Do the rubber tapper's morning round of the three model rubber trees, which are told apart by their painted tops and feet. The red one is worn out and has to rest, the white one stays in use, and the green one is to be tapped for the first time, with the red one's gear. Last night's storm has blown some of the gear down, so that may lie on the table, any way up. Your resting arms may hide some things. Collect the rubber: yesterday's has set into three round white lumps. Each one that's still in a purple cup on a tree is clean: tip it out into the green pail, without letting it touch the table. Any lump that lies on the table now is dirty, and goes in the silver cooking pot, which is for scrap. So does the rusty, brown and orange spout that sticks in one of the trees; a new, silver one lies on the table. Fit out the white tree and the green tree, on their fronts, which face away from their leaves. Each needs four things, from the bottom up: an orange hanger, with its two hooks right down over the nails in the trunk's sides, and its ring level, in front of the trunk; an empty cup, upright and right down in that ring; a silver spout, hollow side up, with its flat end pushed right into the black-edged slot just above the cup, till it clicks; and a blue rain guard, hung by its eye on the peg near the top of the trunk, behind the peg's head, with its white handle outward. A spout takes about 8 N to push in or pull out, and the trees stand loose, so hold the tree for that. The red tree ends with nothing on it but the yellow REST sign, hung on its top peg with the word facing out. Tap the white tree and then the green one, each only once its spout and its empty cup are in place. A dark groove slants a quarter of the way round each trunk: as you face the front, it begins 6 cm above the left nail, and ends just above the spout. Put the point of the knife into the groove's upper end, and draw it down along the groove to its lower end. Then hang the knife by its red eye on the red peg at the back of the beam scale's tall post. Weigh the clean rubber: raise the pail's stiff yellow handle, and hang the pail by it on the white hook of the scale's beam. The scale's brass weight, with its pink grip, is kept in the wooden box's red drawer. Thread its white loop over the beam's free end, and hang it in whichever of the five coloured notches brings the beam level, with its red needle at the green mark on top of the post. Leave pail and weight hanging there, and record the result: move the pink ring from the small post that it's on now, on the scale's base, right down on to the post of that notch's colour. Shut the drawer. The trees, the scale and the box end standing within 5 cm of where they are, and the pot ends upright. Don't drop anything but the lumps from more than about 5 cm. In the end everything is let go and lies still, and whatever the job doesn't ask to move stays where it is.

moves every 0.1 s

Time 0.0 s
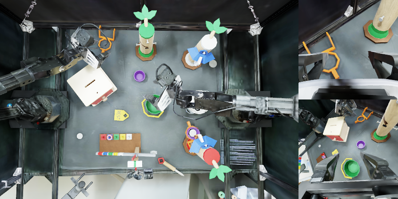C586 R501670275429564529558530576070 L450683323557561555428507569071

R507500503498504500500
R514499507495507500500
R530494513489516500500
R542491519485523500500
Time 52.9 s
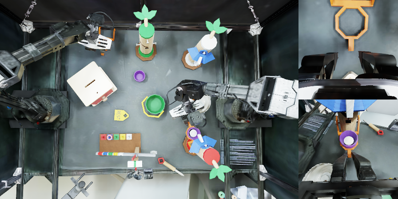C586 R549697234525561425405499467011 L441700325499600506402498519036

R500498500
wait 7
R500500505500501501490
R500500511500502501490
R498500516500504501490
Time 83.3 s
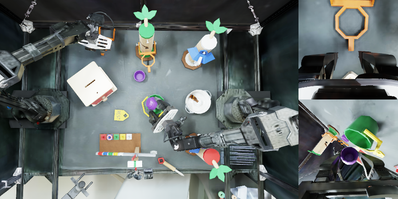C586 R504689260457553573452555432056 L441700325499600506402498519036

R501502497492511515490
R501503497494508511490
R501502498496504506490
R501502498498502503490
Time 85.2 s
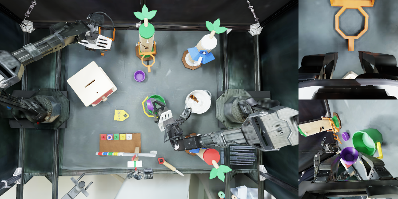C586 R505690259458554573513583446056 L441700325499600506402498519036

R503498504514482474490
R503498505511487480490
R502497507510489485490
R501493519512488485490
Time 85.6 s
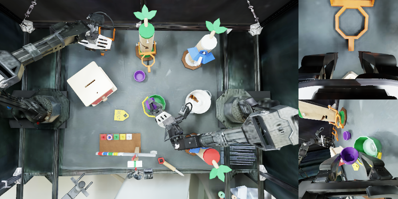C586 R505689261458554573543583464056 L441700325499600506402498519036

R499489530515486483490
R498488543520483478490
R497488551524480474490
R497490553526478471490
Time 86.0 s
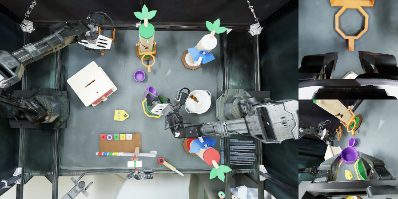C586 R504686275455547576570572497056 L441700325499600506402498519036

R497493552526478470490
R498494552526479470490
R499495551526479470490
R501498547524481471490
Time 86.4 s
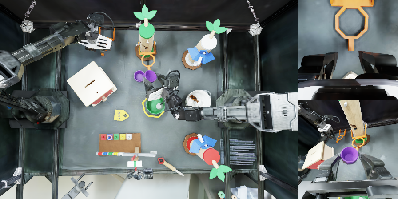C586 R503684294450539577586535537056 L441700325499600506402498519036

R501500543523483472490
R501501535519486477490
R501501528515489482490
R500505523509493489490
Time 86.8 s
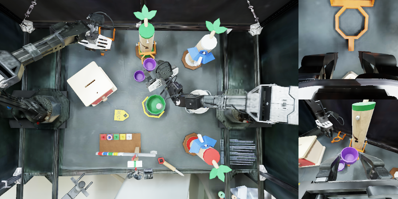C586 R502682306447534577583503556056 L441700325499600506402498519036

R499509522505497495490
R499510519502499498490
R498508516
R498505509
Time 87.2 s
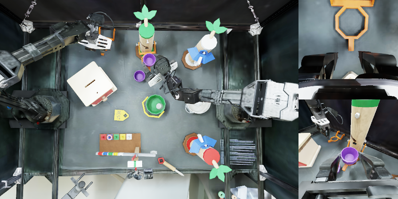C586 R502685312446534577581497558056 L441700325499600506402498519036

R499502505
R499500503
R499500502
R500500502
R499499502
R499499502
R499499502
R500500503
R500500502
R501500503
R501499503
R501500502
R500500502
R500499502
R501499502
R500499502
R501499502
R500500502
R500500502
R500500502
R500499502
R500499502
R501499502
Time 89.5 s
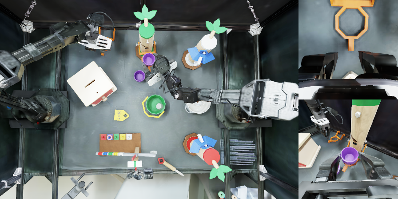C586 R501686312446534577581498558056 L441701325499600506402498519036

R501499502
R501503505
R500504508
R500506509
R500505508501501501490
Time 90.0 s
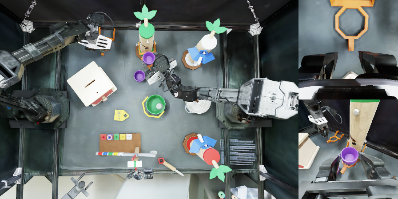C586 R501687314446534577582498558056 L441701325499600506402498519036

R499503505
R500501503
R500499502
R500499503
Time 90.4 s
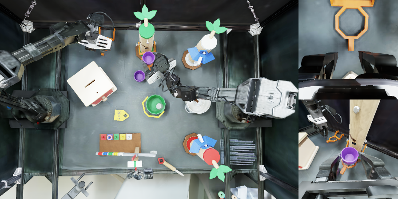C586 R501688315446533577581498558056 L441701325499600506402498519036

hold
R501499502
R501499502
hold
R501499502
R501499502
R501500502
R501499502
R501500502
R501498502
R501500502
hold
R501498502
R501500502
hold
R500498501
hold
R500505499
R500512498
R500514499
R500514499
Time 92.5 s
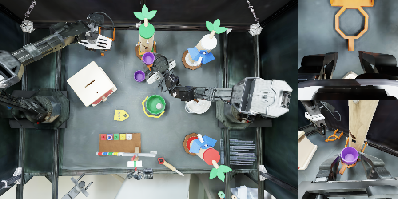C586 R501692315447533578582498557056 L441701325499600506402498519036

R498507498
R499505499
R500501499
hold
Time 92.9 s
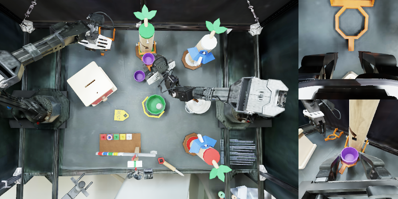C586 R501693315447533578582498557056 L441701325499600506402498519036

hold
hold
R502499499500500500515 L501498498503500499500
R504499500500500500515 L503496497506500498500
R503498500500500500511 L504495495511501497500
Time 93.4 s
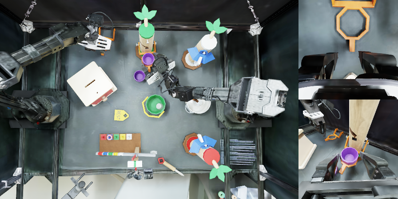C586 R501693315447533578582498557069 L441701325500600510402498517036

R503499500 L506494494514502495500
R505497496 L505495496512502496500
R506495492 L503497497509502497500
R513491482 L501497499505501498500
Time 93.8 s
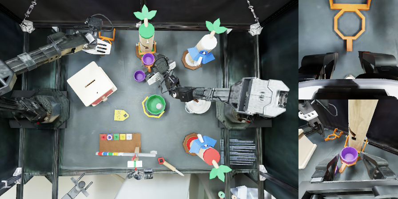C586 R502693314447533578582499557069 L441700324503597522402499519036

R519488473 L501497499503501499500
R518488478501496500500 L502497499
R515489488501493500500 L502497498
R508485496501484500500 L502499499
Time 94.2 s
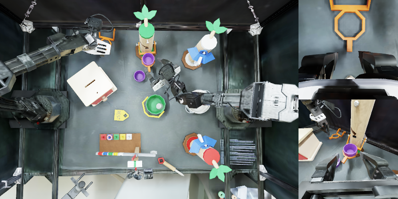C586 R505688307441532574578499563069 L441700324503597523402499519036

R503480498501477501500 L500501499
R494480496500474501500
R486483493500472500500
R486491490500476497500 L501499498
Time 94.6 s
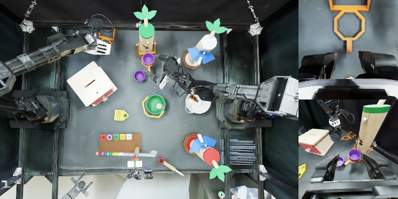C586 R502682306421531552556501583069 L442700324504597524402499519036

R489495492501480496500
R491497493501486497500
R494497495501491498500
R497497497501496499500
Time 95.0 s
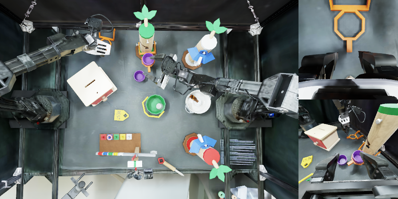C586 R499683303415535539541499591069 L441700324504597524402499519036

R499497500
R500496502
R500496502
R500495502
R500496502
R500496502
R501497502
R500495503
R500496502
R500496503
R500496503
R500496502
R500496502
R500497502
R500496502
R500496502
R500496502
R500496502
R501497502
R500497502
R501497502
R500496502
R500496502
R500496502
R500496502 L498510502499499501500
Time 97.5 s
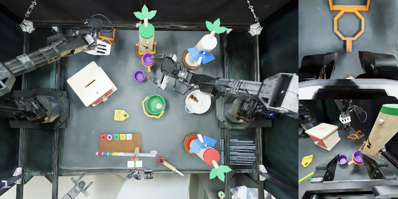C586 R499683302414535538540498592069 L442700324504597524402499519036

R500496502 L498518504
R500496502 L498528506
R500496502 L498531506498498501500
R500497502 L498526506499498501500
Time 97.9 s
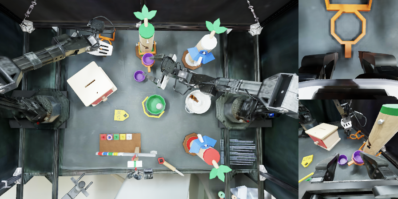C586 R499682302414535538540498592069 L442707325504597524402500518036

R500496502 L500519504
R500497501 L500511502
R500498501 L498507501
R501498502 L498505501
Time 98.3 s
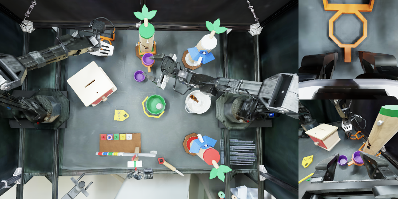C586 R499682303414534538540499591069 L443710326504597524402500518036

L498505500
R501498502 L499505500
L497505501
L498505500
L499504500
L498505500
L499504500
L498504501
L498505500
L498504501
L498504501
L498504501
L498504501
L499504500
L498504501
L498504500
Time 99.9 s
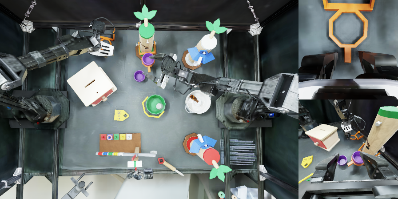C586 R499681303414534539541499591069 L443710326504597524402499518036

L499503500
L499503501
L498504501
L499502501
L499502501
L499502501
R499490499501500502500 L500501501500500500464
R497478500502500505500 L501499502500500499464
R495458498504499509500 L501500501500500499478
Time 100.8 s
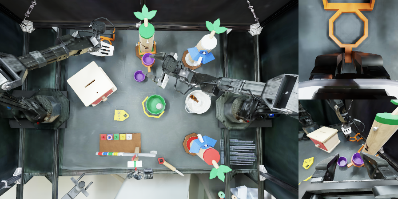C586 R498677303413531539541499591069 L443711326504597524402500518011

R493441498505499513500 L501500501500500500489
R493425497507499516500 L501499502500500500490
R494414497508499518500 L500500501500500500490
R496410496509498519500
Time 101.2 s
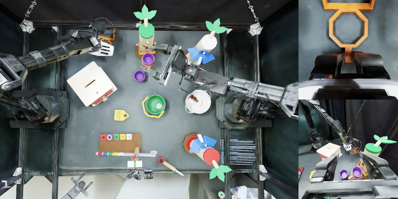C586 R497650304409510541541499591069 L443711326504597524402500518011

R498409496509499519500
R501409496509499519500 L501491503
R503409496509499519500 L503482505501501499490
R505409496509500519500 L504471503
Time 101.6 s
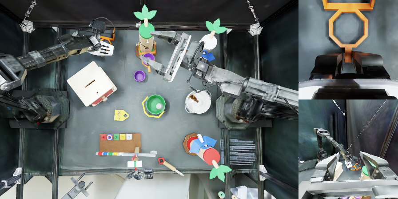C586 R497618303410484540540499591069 L443708326503597523402499518011

R507409497509500519500 L506464502502502498490
R509410497509500519500 L513463492503508500490
R511410497509500518500 L521464481504515501490
R513413497508501518500 L536462460505523501490
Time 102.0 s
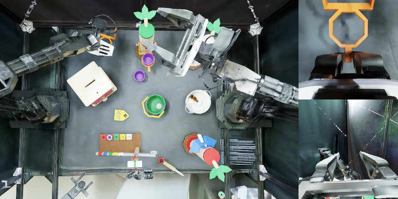C586 R501586301416459537541498591069 L446697322505597525404497528011

R514418497507501517500 L545460445505528501490
R509436497506500514500 L553466435504531501490
R505451499505500510500 L557473432503531502490
R502468501503501507500 L564479439503529501490
